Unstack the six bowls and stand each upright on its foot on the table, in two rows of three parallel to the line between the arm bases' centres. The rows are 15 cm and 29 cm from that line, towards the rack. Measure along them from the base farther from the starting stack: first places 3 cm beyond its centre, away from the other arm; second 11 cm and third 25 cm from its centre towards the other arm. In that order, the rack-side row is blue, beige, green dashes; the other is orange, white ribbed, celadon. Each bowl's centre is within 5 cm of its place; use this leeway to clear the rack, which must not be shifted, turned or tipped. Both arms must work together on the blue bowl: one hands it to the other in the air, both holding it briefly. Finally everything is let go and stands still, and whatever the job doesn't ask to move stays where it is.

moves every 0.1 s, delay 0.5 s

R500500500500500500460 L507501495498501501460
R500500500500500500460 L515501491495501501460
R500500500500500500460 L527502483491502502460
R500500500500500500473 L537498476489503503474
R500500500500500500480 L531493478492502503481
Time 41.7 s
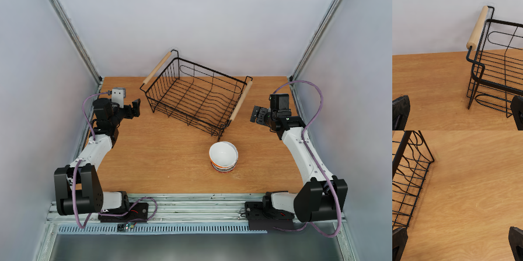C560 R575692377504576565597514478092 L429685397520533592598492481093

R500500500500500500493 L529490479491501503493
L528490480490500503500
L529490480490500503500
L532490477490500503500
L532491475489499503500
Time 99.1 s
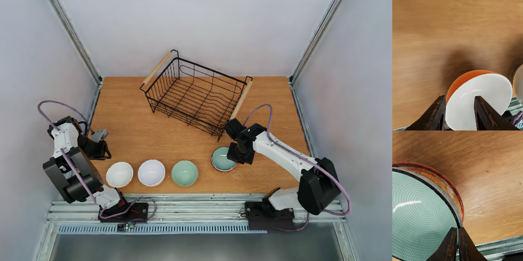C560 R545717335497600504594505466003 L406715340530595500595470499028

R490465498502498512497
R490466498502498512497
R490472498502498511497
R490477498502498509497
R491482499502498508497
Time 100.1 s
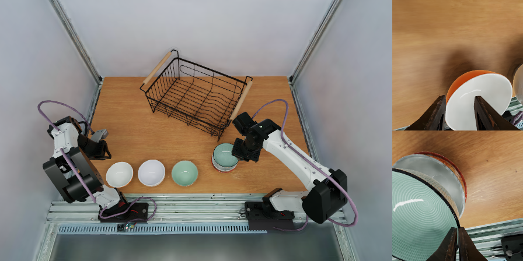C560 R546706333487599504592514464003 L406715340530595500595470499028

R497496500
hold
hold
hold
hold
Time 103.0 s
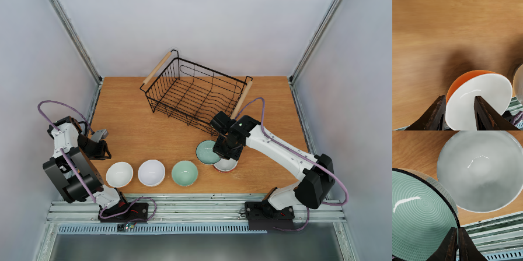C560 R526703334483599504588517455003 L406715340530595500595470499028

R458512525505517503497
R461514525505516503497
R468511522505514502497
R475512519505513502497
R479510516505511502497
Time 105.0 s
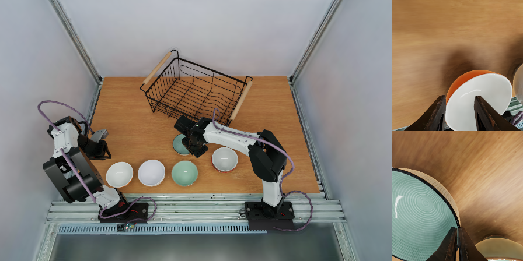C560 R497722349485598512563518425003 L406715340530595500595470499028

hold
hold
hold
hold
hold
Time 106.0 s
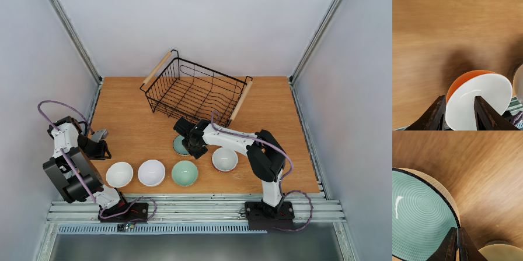C560 R497724350487598514562519424003 L406715340530595500595470499028

R502500499
R503500498
R503500498
R504492497499499499507
R504484496500499499507
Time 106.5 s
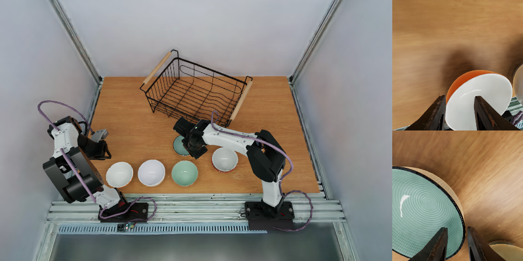C560 R496724350486598515562520424020 L406715340530595500595470499028

R514472492502495496505
R522461488504491494500
R532460486507488493500
R541467485508486492500
R548480483507485490500
R538492488504489490500
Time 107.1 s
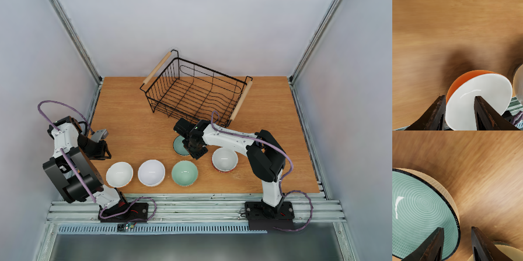C560 R498725349488598513562518424026 L406715340530595500595470499028

R536495490504489491500
R537496491505488491500
R546496487506487490500
R534492493506490493500
R534490495506490493500
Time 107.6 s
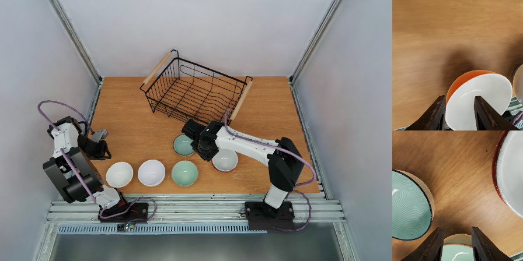C560 R509714343493598519573518434027 L406715340530595500595470499028

R537492494506489492500
R544496491506488490500
R535494494505491492500
R529493497505492493500
R526495498504493492500
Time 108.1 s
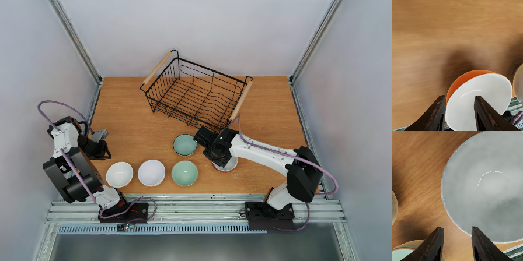C560 R522713338499597523582514445027 L406715340530595500595470499028

R528499496503493491500
R527497497503494493500
R522496499502496494500
R519497500502497494500
R517498500502497494500
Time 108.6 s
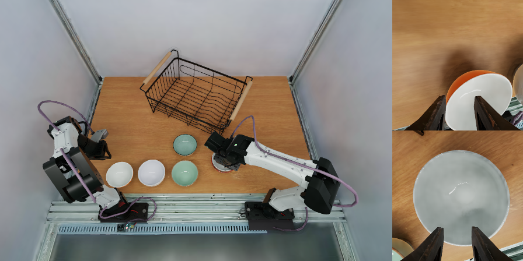C560 R533712334502596529589512456027 L406715340530595500595470499028

R517499499501497495500
R517498498501497495500
R516497499502497496500
R514498499501498496500
R511499500501499496500
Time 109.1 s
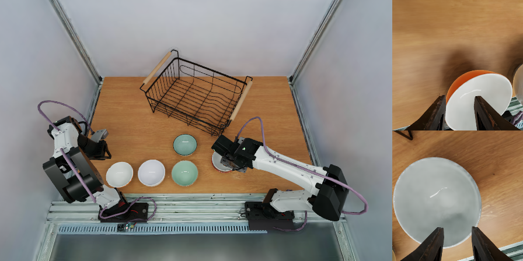C560 R540711332504595532592509462027 L406715340530595500595470499028

R509499501501500496500
R507499502500500496500
R507499502500500497500
R507500502
R506499502
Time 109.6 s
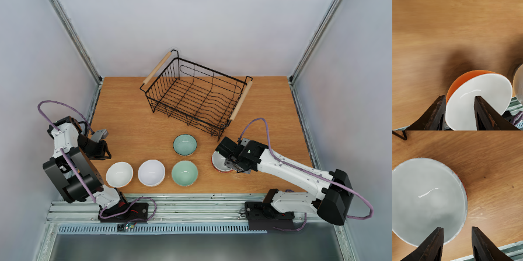C560 R543711331505594534594507465027 L406715340530595500595470499028

R505499502
R504499501
hold
hold
hold
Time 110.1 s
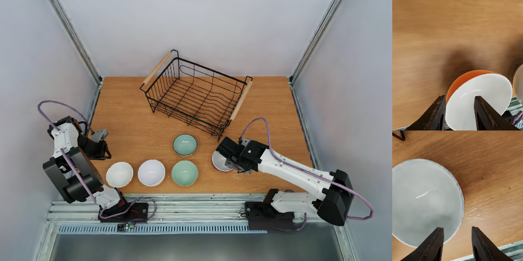C560 R544710331506594534594506466027 L406715340530595500595470499028

hold
hold
R500505503
R501510505
R501517507
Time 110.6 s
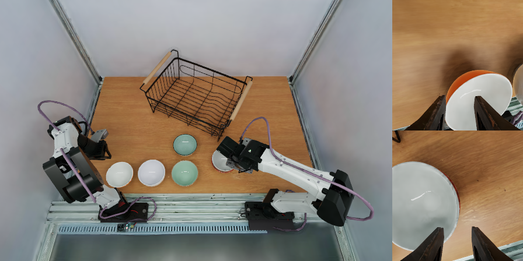C560 R545710331508594534594504466027 L406715340530595500595470499028

R499520508
R496515507
R494513507
R494513507
R495514506
R496514505
R495513505
R495511504
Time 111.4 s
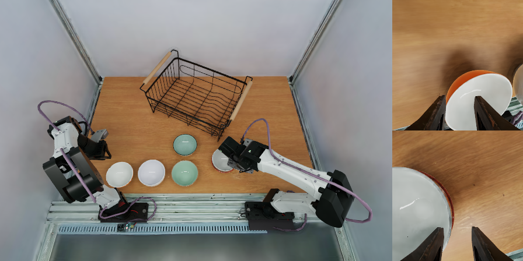C560 R548715333509594534594503465027 L406715340530595500595470499028

R495511504
R495510503
R495509502
R495508502
R495506501
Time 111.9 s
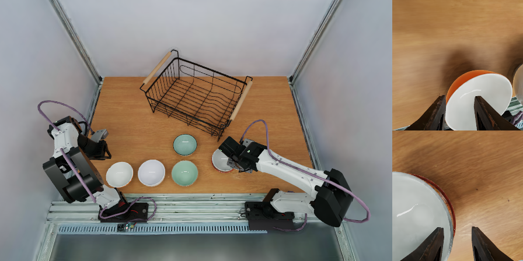C560 R548718334509593535594504465027 L406715340530595500595470499028

R495506500
R496506499
R496506499
R496505499
R496503499
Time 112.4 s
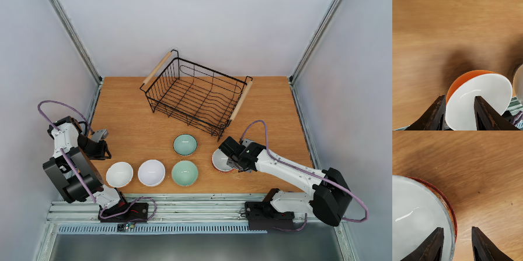C560 R548720336509593535594504465027 L406715340530595500595470499028

R497502499
R498501499
hold
hold
hold
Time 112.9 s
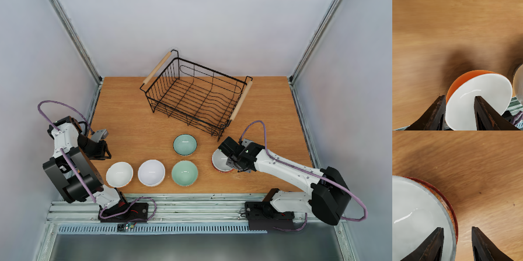C560 R547721336509593535594504465027 L406715340530595500595470499028

R501500500501501500473
R501500500501501500473
R501500500501501500486
hold
hold
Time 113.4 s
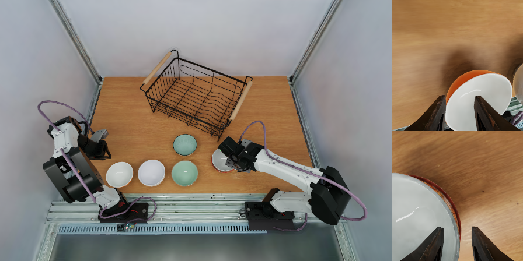C560 R546721336508594534594505466027 L406715340530595500595470499028

hold
R501495500501500501497
R501491500
R501485500501500503497
R501479500501500505497
R499473501501500506497
R497469502501500508497
R494467504502499508497
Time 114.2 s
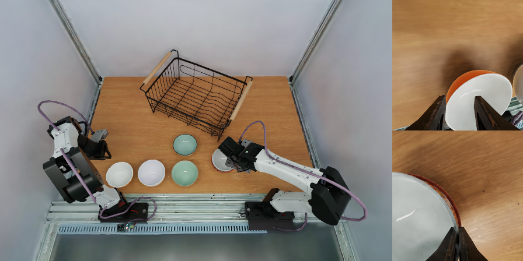C560 R546721336507594534594505466003 L406715340530595500595470499028

R493466505503499509497
R492472505503498508497
R492478505502498506497
R492482506502498505497
R492484506502498504497
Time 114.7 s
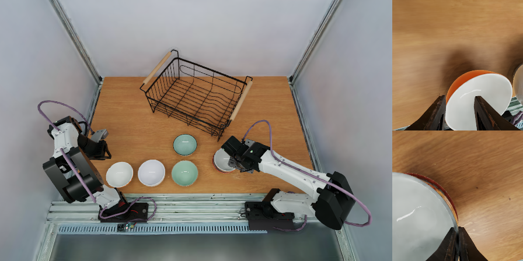C560 R548718334506594533593507464003 L406715340530595500595470499028

R491484507503498505497
R491484508503498505497
R492486507503498504497
R495491505503499503497
R497496502
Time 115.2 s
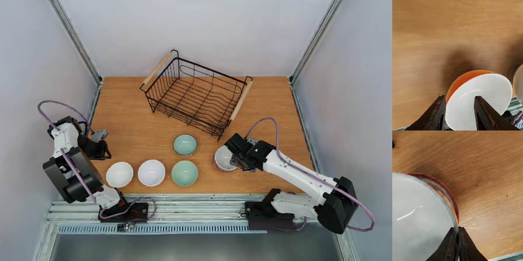C560 R549714333503594533593510464003 L406715340530595500595470499028

hold
hold
hold
hold
R492497503500498500497
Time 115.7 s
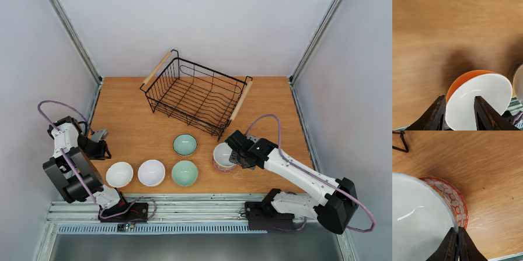C560 R547710335499594535593514465003 L406715340530595500595470499028

R485494506500496500497
R472490510500492500497
R461488512500489500497
R466491509499490500497
R464492510499489500497
R463491511500489500497
R457490512500487499497
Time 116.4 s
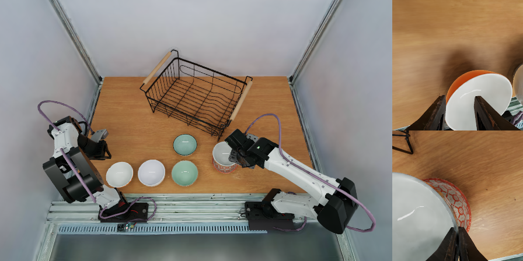C560 R545709337498593536593515467003 L406715340530595500595470499028

R453492512500486499497
R453493512499486499497
R454495513499486499497
R453497513499485499497
R453499512499485499497
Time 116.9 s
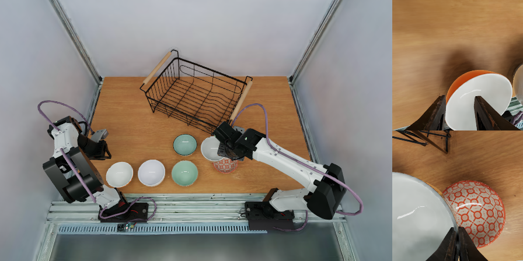C560 R532704342493593535596515478003 L406715340530595500595470499028

R453501511499485499497
R452503511499485499497
R452505511499484499497
R453507511499484499497
R454511510499484499497
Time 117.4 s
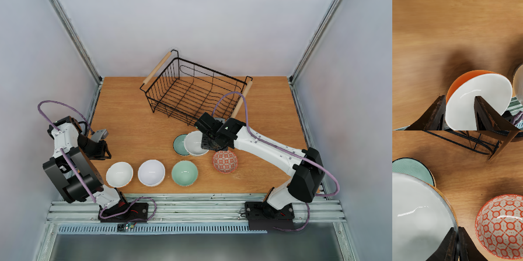C560 R515700348488593534599515494003 L406715340530595500595470499028

R454513510499484499497
R453514510499484499497
R453517510499484500497
R454520509499484500497
R457522508499484499497
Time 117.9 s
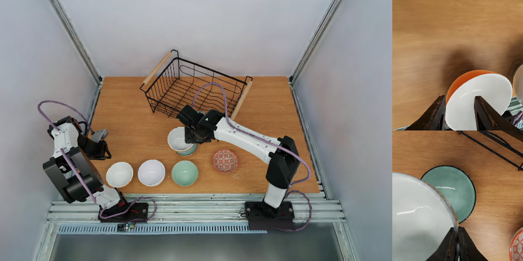C560 R497700356482593532598515510003 L406715340530595500595470499028

R457526508499484500497
R459528508499484500497
R466526504499486500497
R471526502499487500497
R476523500500489501497
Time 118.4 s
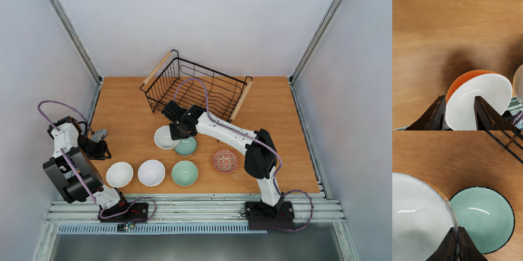C560 R482705362478593529596515526003 L406715340530595500595470499028

R479521500500490502497
R481516499500492502497
R484515499500493502497
R486514498500494502497
R488513497500495503497
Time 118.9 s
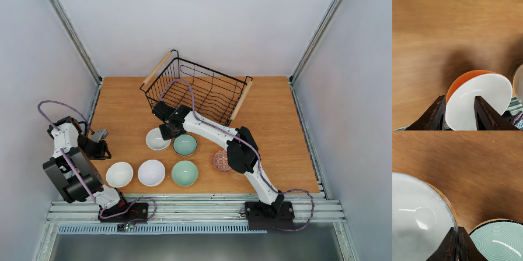C560 R471715367476594525591513539003 L406715340530595500595470499028

R490515497499496502497
R492518495499496501497
R495521494498497500497
R497525493497498499497
R497523493497498499497
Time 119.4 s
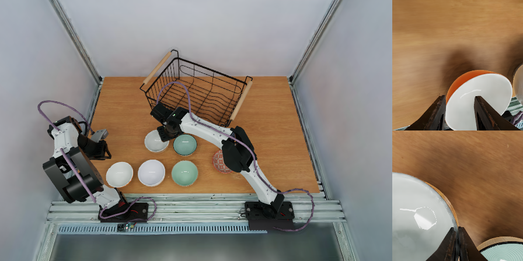C560 R468720369474593524588513546003 L406715340530595500595470499028

R497520494497498499497
R497518494497498499497
R498516493497498499497
R498515493497498500497
R498515494
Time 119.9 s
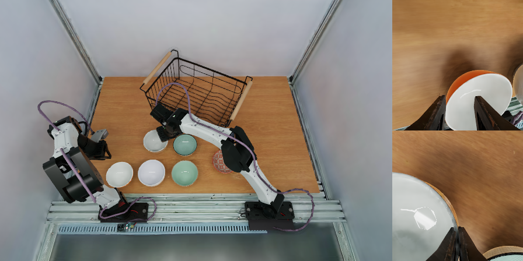C560 R466721369472593525587514547003 L406715340530595500595470499028

R498513494
R498508496
R498504497
R499501498
R499500498
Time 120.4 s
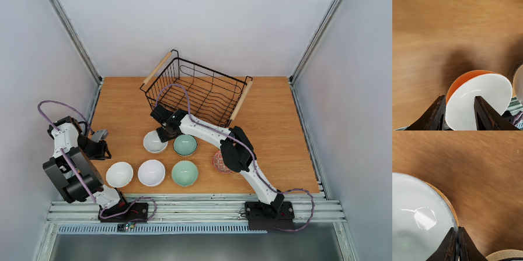C560 R466723369471593524587514548003 L406715340530595500595470499028

R499499499
R499498499
R500498499
R500498499
hold
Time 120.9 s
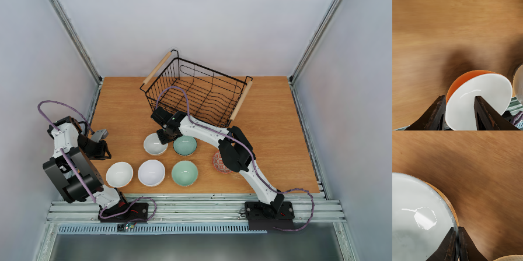C560 R466726368471593522586515548003 L406715340530595500595470499028

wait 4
R500499500501500499519
R500499500501500499519
R500499500501500500516
hold
R502499501
R503499501
R506492498500501499507
R508485496500501499507
R516473490498502499505
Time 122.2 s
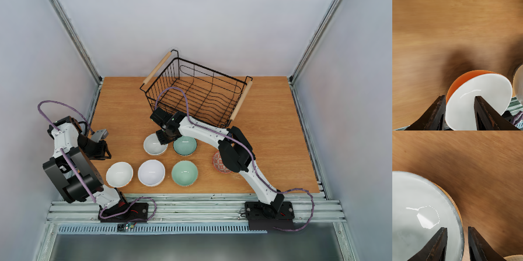C560 R465726367471593522586516549020 L406715340530595500595470499028

R523461485497503499500
R533461477496505500500
R539467473495507501500
R534481475494507500500
R532490476493508501500
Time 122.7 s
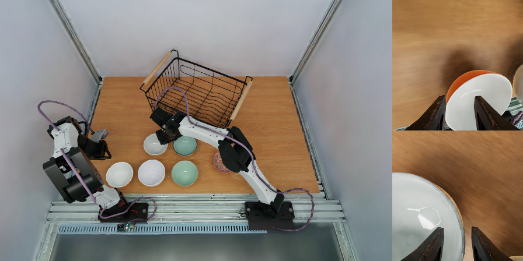C560 R465726367470593522586516549027 L406715340530595500595470499028

R532496477493508501500
R532502478493508500500
R531496479494508502500
R530492481495509504500
R531495481494509503500
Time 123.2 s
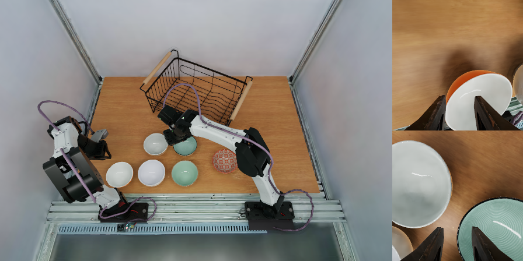C560 R475713359471593521587517546027 L406715340530595500595470499028

R534496481494509503500
R535497482494510503500
R539501481493510503500
R541500481493510503500
R540500482493510503500
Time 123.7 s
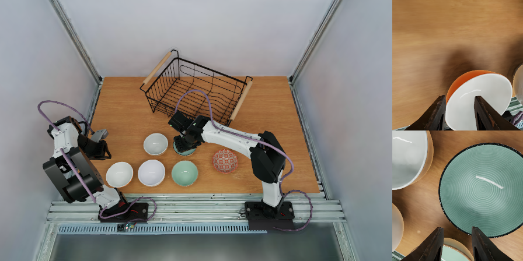C560 R488714349473595515590519540027 L406715340530595500595470499028

R541501482493510502500
R542503483492510502500
R544505484492510501500
R546506484491509501500
R548507486491509500500
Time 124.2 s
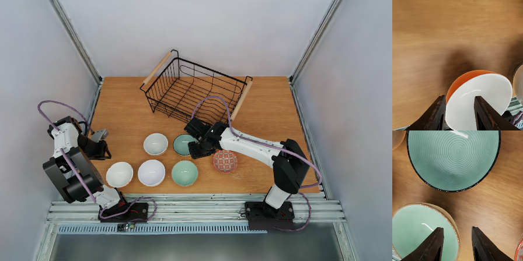C560 R502713341472595513592523531027 L406715340530595500595470499028

R549508488490508500500
R549509489490507499500
R549510493489505499500
R547510495489504499500
R541510496490502499500
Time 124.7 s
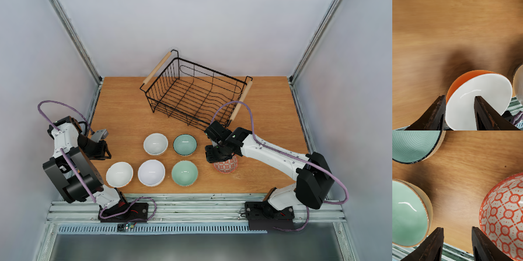C560 R518712335469595511594528520027 L406715340530595500595470499028

R534509496490500499500
R528508495491499499500
R523507496492499500500
R519507496492499500500
R514507495492499500500
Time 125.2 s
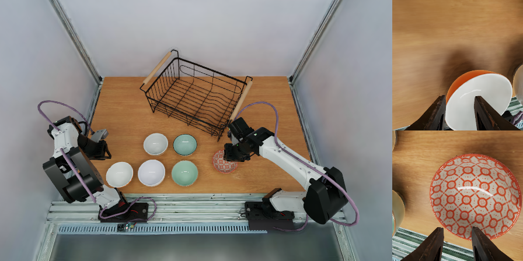C560 R536713337469595509595531506027 L406715340530595500595470499028

R511507495492499500500
R509507495492500500500
R509506496492500501500
R509505498493501501500
R509504498493501501500
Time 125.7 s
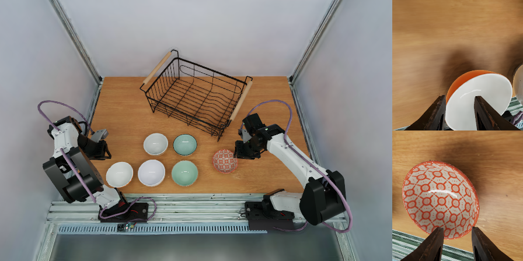C560 R546714339469595507595531503027 L406715340530595500595470499028

R507503498493500501500
R504502496494500501500
R501501496494500501500
R500500497495500501500
R500500497495500501500
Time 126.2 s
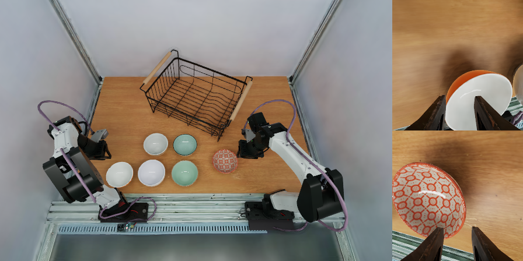C560 R550715340469595505595530501027 L406715340530595500595470499028

R500500497495500501500
R499500497496500501500
R500499498
hold
hold
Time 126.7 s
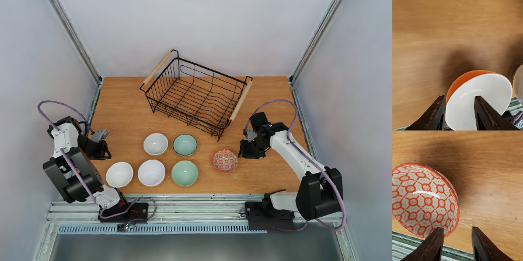C560 R551716340470595503595530501027 L406715340530595500595470499028

hold
hold
hold
R498507501
R496513500
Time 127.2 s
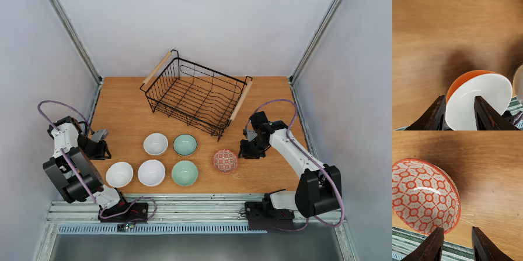C560 R551716339469595500595531500027 L406715340530595500595470499028

R494520500
R494526499
R494523497
R494521499
R494518500
R494518499
R495518497
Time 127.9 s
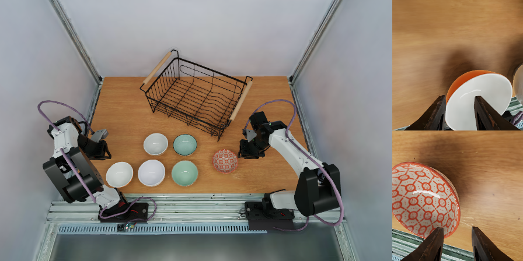C560 R551718340468595500595532500027 L406715340530595500595470499028

R496516497
R497515497
R497514497
R497514496
R497513496
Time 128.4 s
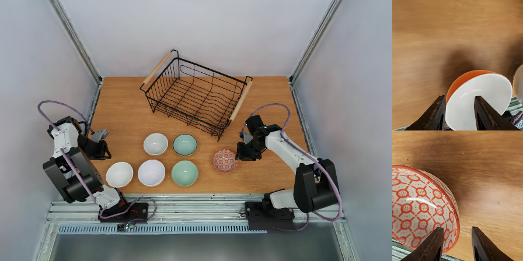C560 R549723340468595500595532501027 L406715340530595500595470499028

R498511495
R499509495
R500509495
R500508494
R500508494
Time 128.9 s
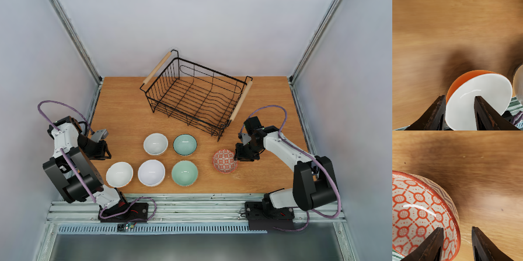C560 R548726340468595500595532501027 L406715340530595500595470499028

R500507495
R500504498
hold
hold
hold
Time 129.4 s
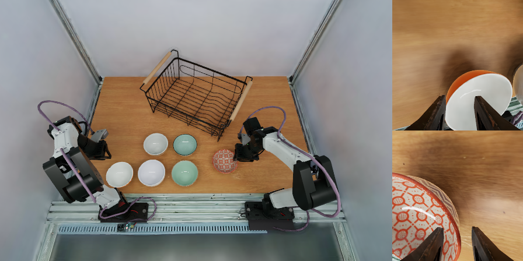C560 R547727340468595500595532500027 L406715340530595500595470499028

hold
hold
hold
hold
R500500500499500499472
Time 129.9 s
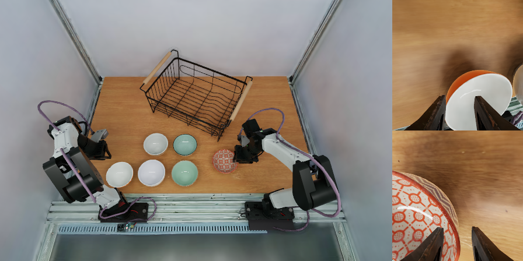C560 R547729339468595500595532499027 L406715340530595500595470499028

R500499500500500500472
R500499500500500500486
hold
hold
hold
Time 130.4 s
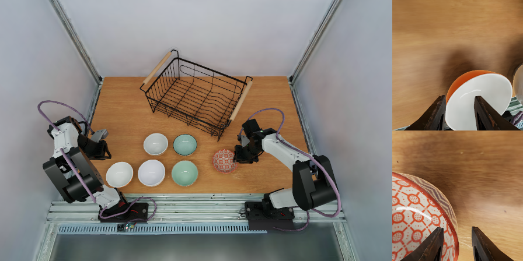C560 R547729339469595500595531499020 L406715340530595500595470499028

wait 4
R501492500 L508497501
R501484500 L517494500
R498473496 L530489500
R492463494 L541484499
R488461494 L540485497
R477462490502499504497 L542485495499498498500
R471466486501500504497 L543487494497496497500
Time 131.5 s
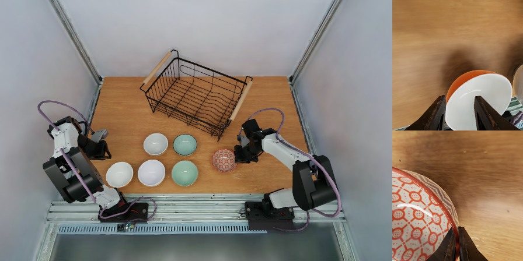C560 R547728339468595499595532499003 L406715340530595500595470499028

R465468483500500504497 L546487495497496497500
R459468488500502505497 L547486495497496496500
R456469494501504506497 L546485495498495497500
R454471499501504506497 L543484496498495497500
R452476504500504505497 L542482498499495497500
